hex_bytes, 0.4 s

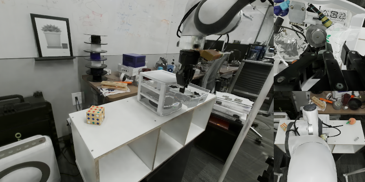R 218 209 533, 4 100 -4, -69 0 -72, 19. Camera 365, 3 39 92, 100 -8 0

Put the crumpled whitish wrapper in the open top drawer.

8068108978446D0807FFF
